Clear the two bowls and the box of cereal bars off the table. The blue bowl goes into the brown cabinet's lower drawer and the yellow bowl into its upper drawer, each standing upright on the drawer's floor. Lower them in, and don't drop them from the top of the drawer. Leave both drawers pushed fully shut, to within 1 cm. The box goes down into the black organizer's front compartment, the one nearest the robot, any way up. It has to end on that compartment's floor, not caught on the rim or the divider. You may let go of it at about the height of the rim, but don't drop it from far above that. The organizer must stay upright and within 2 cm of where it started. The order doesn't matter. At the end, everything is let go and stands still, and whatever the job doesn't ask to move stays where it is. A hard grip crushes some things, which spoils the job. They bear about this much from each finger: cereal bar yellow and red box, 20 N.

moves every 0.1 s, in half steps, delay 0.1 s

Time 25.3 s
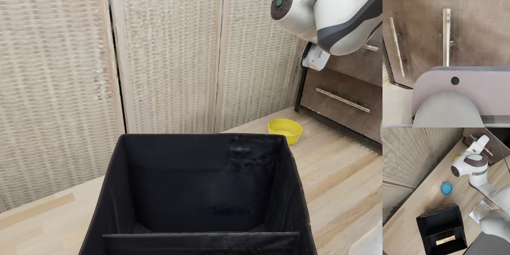C532 R606561450578543545537410522010e592476328

R448504468493500511500
R461504477496500508500
R469504481496500508500
R472502484495500506500
R474502485
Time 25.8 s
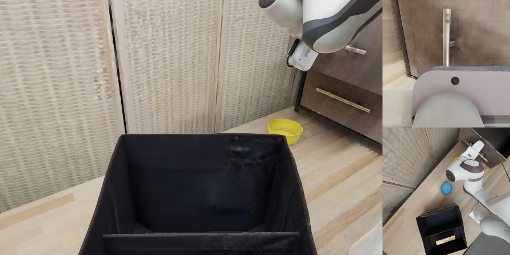C532 R598561445575550543543413525010e592476324

R479502488499500503500
R482502489497500505500
R484502488
R484502490
R487502492499498503500
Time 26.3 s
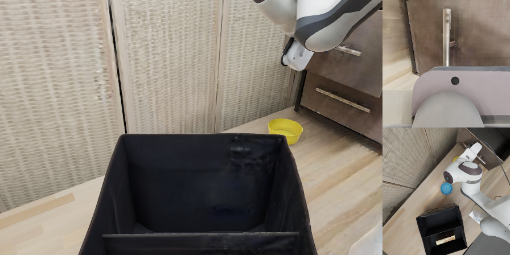C532 R594561443574552542545415526010e592476322

R489502493
R489502493
R492502494501500502518
R494502495500500500518
R497498499500500500510
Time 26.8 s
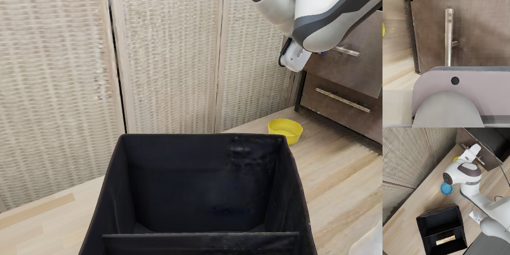C532 R592563442573554542546416528027e592476321

R503492501
R501494502
R503494501
R503494501
R503494501
R501494502
R501494502
R501496502
R502496499
R502496499
R502496499
R503496501
R503496501
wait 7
R477486486
R454472473
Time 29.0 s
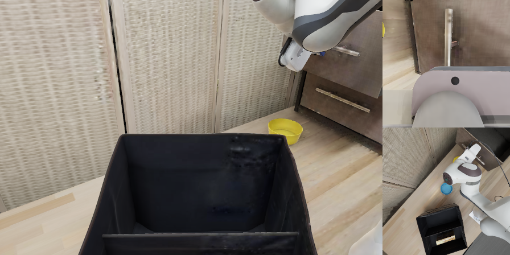C532 R590560441573553543546415527027e592476321

R443502474495502510507
R455542489489502518507
R473572507486500521508
R476568512489500518505
R477566507489500518505
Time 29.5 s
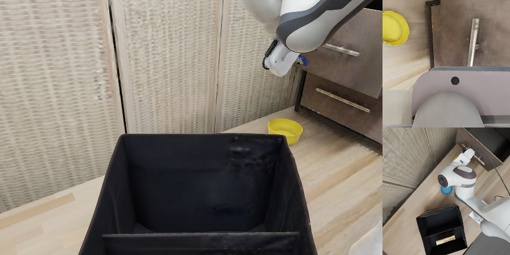C532 R581570439565566538556424533038e591476325

R475568508489500518500
R475568508490502520500
R475566508490502520500
R475566508488500521500
R477566507487500519500
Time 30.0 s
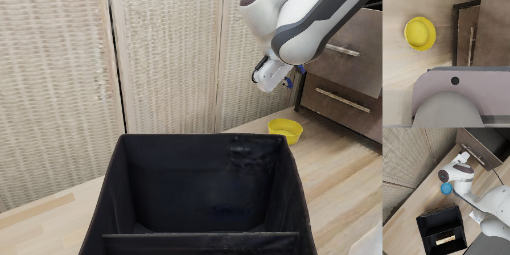C532 R574588440553579531568439540040e590477337

R477568507487500519500
R475568508490500520500
R476568510490500520500
R477566507489500518500
R475566508487500519500
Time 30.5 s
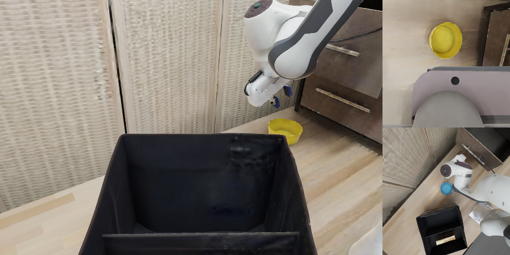C532 R568607442536591521578458546040e588480352

R475566508488500521500
R480564509489500518500
R481556506490500516500
R483540505493500511500
R487530506495500510500
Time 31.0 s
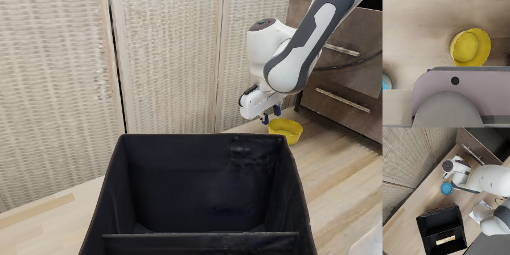C532 R563620443524596514582472549040e588484364

R490528503496502508500
R490528501494502508500
R490522503495500506500
R492516502
R494516502497500505500
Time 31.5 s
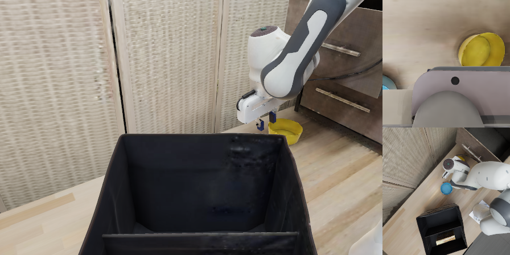C532 R561626444519598511584478550040e588487369

R494516502
R497512503
R496510501499500503500
R494510502497500503500
R496510499
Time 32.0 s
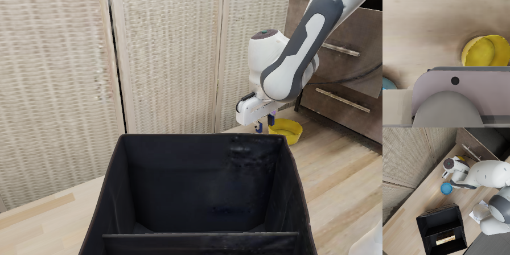C532 R560628444516598509584482550040e588489371

R498506501
hold
hold
R524506515
R550508530
R558528536
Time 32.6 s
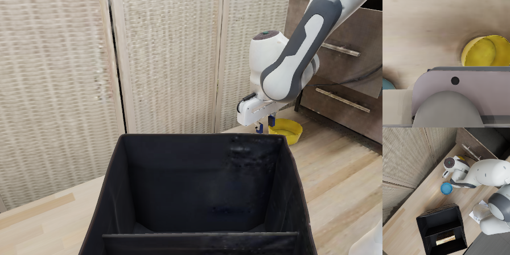C532 R567630448516598508585482550040e589491375

R545546528
R519562515
R512562513
R502536506
R499512503
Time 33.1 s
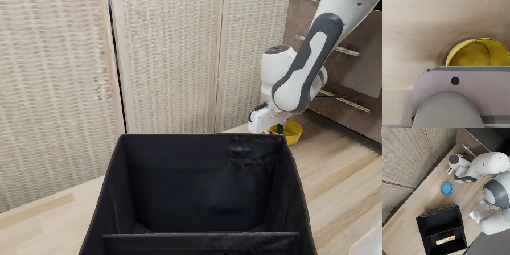C532 R572642450515599508585483551040e591497382

R501494502502500499460
R502498499502500499460
R501500497500500500475
R500500500500500500495
hold
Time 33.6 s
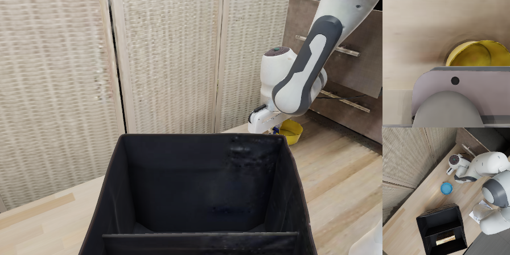C532 R572642451515598509584482551002e591495381

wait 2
R497464497
R492428494
R471408480
R449420464
R450456468
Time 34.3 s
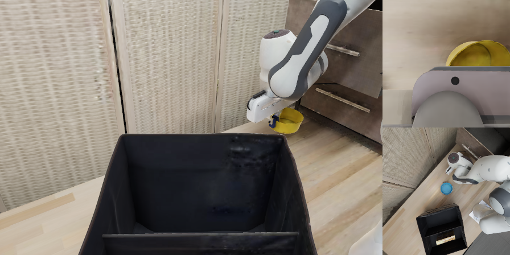C532 R565626447515598509584482551002e591490373

R471472482
R494492495
hold
hold
hold
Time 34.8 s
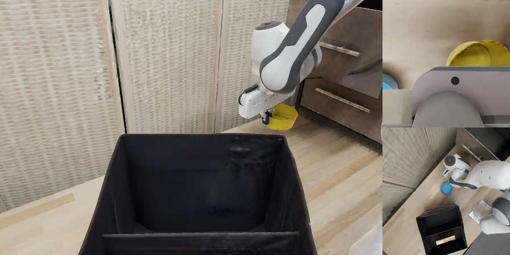C532 R562622445515598508586483548002e589485364

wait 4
R496470493500514500499
R492440488500528500499
R488408481499534498499
R487404479499536498499
R490400480498536501499
R490394482498536501499
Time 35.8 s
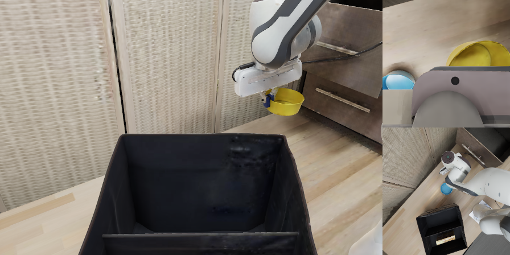C532 R559598441517598503597482518002e589479349

R493386485498534501499
R493386485499532498499
R499388490498530501499
R501388491498528501499
R507386496498524501499
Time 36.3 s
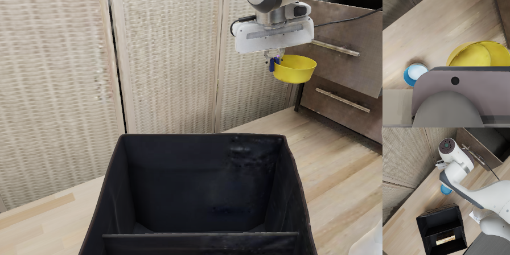C532 R558571438517598499598482492002e589476334

R510386497499522498499
R510386497498522501499
R508386498498522501499
R515386500498524501499
R518388503498524501499
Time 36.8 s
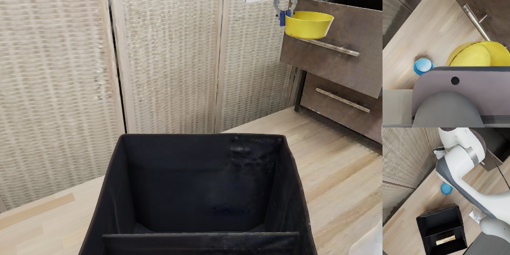C532 R561540437517598495594482471002e590476328

R544404513498530501499
R567418525498536501499
R573456531498532501499
R563478532497524499499
R557496528499522498499
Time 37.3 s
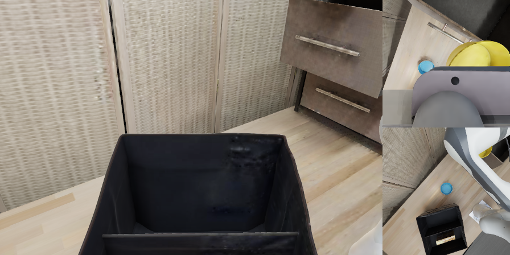C532 R576523442515598490582482446002e591476332

R562498529500522500499
R568500529500522500499
R564502528499522498499
R562500529497522499499
R562500529498522501499
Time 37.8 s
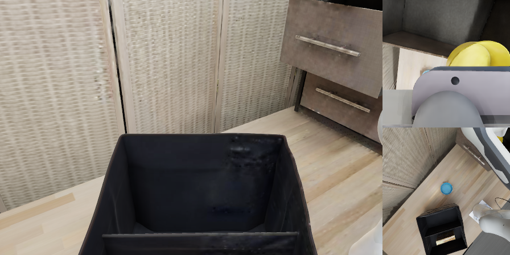C532 R595523450512598487567482428002e594476339

R564500530500522500499
R562500529500520500499
R562508529500520500499
R562514529500520500499
R545540521499514498499
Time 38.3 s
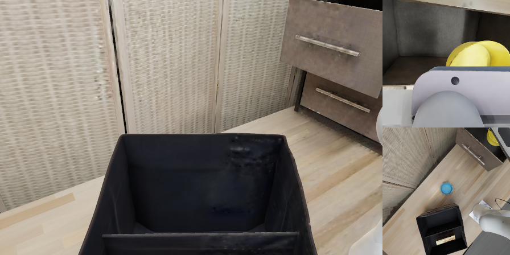C532 R610525456509598485553482417002e597478345

R528556516499510498499
R513570508
R508570504
R503570501
R500570500
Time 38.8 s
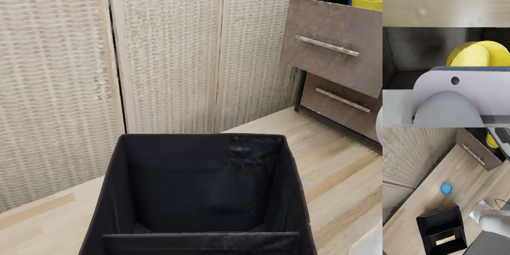C532 R613544458509598484550482415002e598478349

R503568501
R503568501
R503570503
R503572503
R503568503
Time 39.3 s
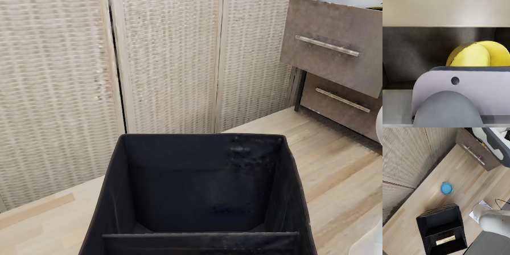C532 R613560458509598484550482415002e598479350

R503560501
R501542502
R501532504
R501528504
R503532503
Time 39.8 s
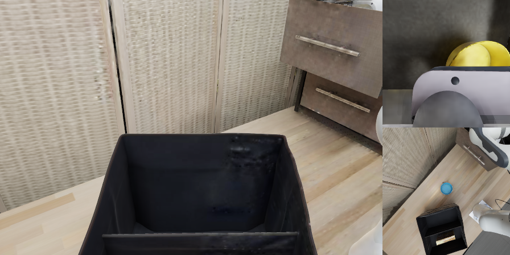C532 R613571458509598484549482415002e599479352

R503526503
R503518503
R501512502
R501514502
R503516501
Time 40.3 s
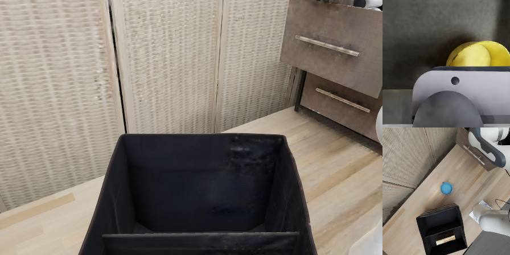C532 R613576458509598484549482415002e599480354

R503518503
R503516503
R501508504
hold
hold
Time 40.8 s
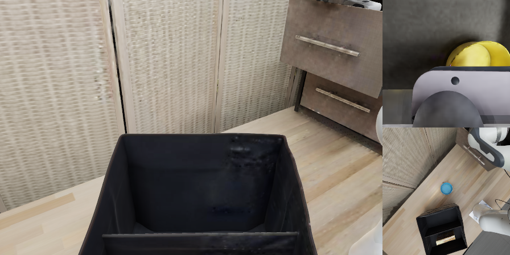C532 R613578458509598484549482415002e599480355

hold
hold
R501500502500500500525
R501498502500500500525
R500498500500500500516
hold
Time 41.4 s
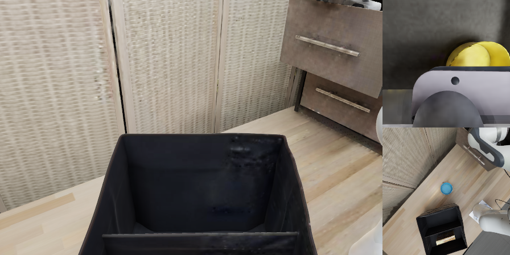C532 R613578458509598484549482415025e599480354

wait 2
R497464503
R495428510
R494390506499498498500
R494384500501496497500
R497386497503494495496
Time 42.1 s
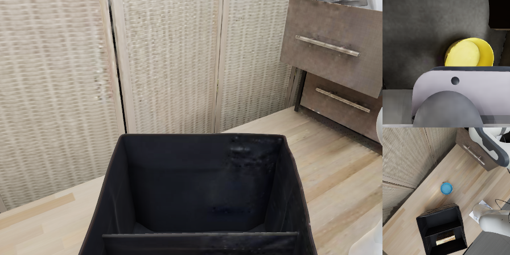C532 R612556459511598486551482416025e598479350

R499386496502494493500
R499388496500494494495
R499386496500492494500
R480408483505486484500
R461428470509480476500
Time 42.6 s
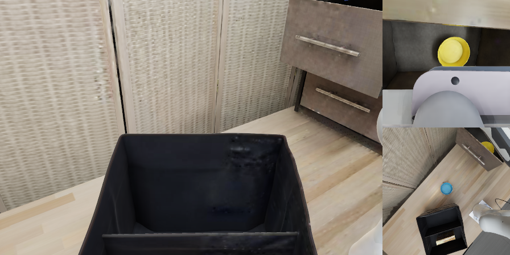C532 R610528457523597491557480420020e596477341

R444472457512476471500
R449494458512476473500
R452512461512476473495
R448508462512478473495
R452508461512478473500
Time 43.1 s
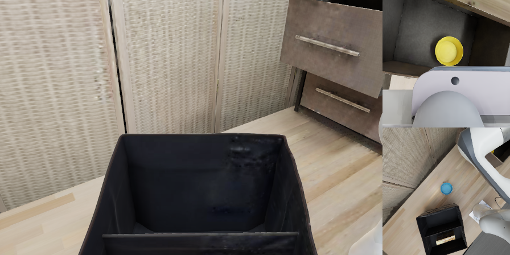C532 R597525448544589507566473430015e592476326

R457516463512476473500
R470532472512476473500
R481544479514476470500
R496558489512476473500
R506568492513476475500
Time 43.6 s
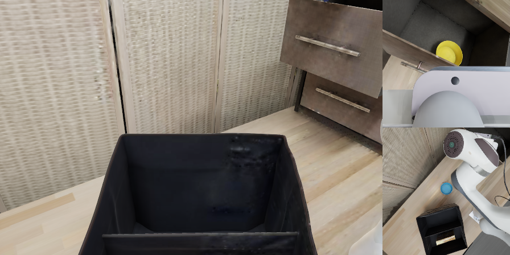C532 R589536441563572530573460444015e590477313

R521558502510482480500
R528548510508488485500
R541522523504494492500
R547510529
R557502534
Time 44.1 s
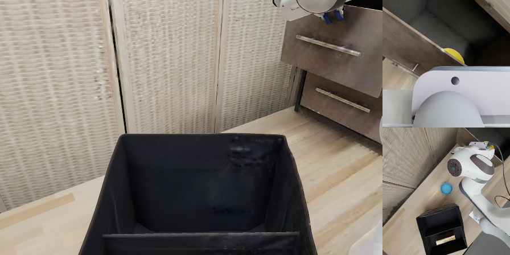C532 R598544445566564539573456448015e590477312

R565500538
R565502538
R563502539
R562502537
R565500538
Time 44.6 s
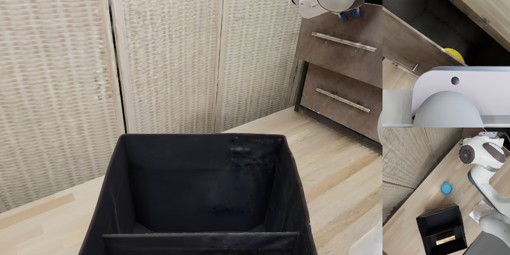C532 R613544453566564538573456448015e591476318

R560500536
R550500530
R540500525
R521500514
R519500513
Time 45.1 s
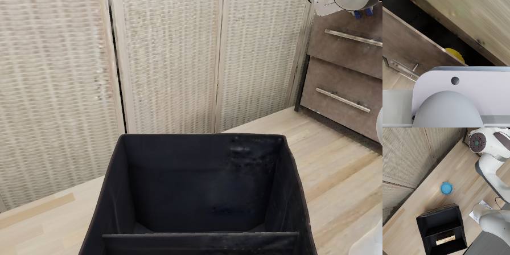C532 R624544460566565538573456448015e593476325

R519500513
R524500515
R521500512
R516500510
R516500510
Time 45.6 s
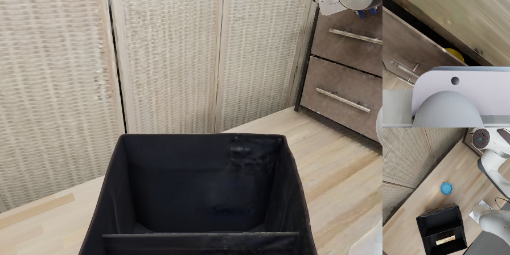C532 R627544462566565538573456448015e594476327

R515500508
R513500508
R513500508
R511500507
R508500504
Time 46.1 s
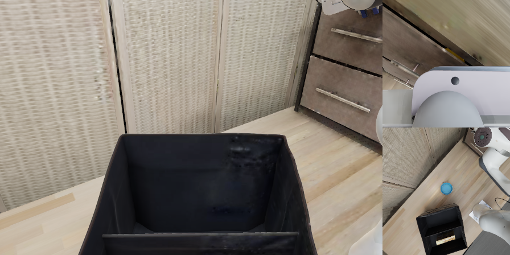C532 R630544463566565538573456448015e594476328

R505500503
R505500503
R505500503
R505500503
R505500503
R505500503
R505500503
R503500503
R503500503
R505500503
R505500503
R479506488
R454510475
R440524463496496493500
R445534461489494485500
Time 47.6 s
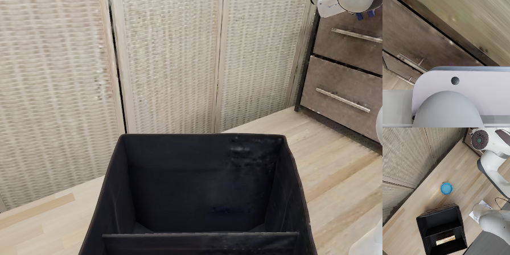C532 R623546460567564539573454450015e593476328

R470550478484490478508
R484558490483486474508
R493560498483484472510
R497558497482484470507
R497556497482486470509
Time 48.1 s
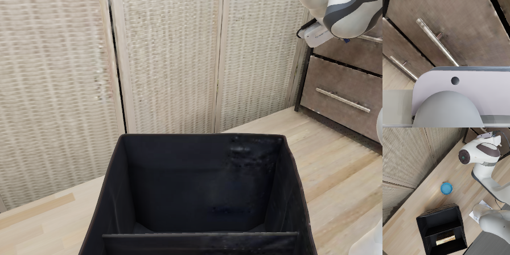C532 R618561457575553539565430470028e592476333

R497560499483486472506
R496564499483486472508
R496566499483486474506
R495566497486488477506
R495562497487488479500
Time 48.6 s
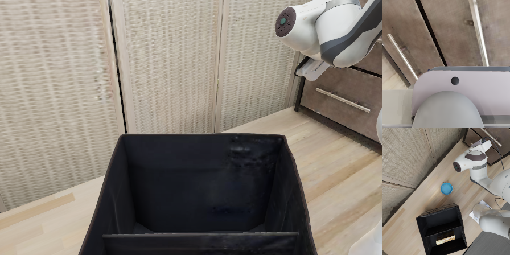C532 R618579456581541541548413492040e593478346

R495562497490490480500
R496564499493492483500
R496566499493492485500
R496564501494494487500
R496564501494494487500
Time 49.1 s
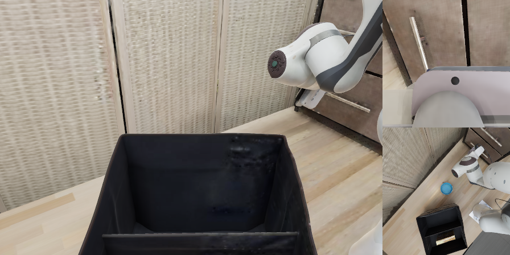C532 R618597456583533545535406504042e594484362

R496566501494494487500
R513560508494494487500
R526546517494494489500
R523526518496496493500
R519512515
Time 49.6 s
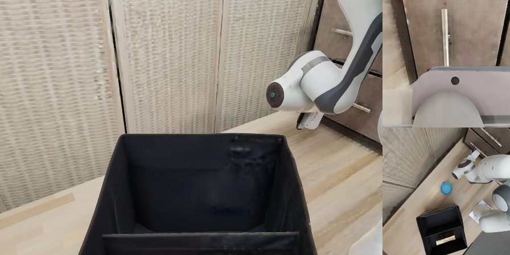C532 R622611458584528547525404512042e596491376

R519504515499498496500
R526504515
R521508512499498498500
R512504511
R504502507499498498500
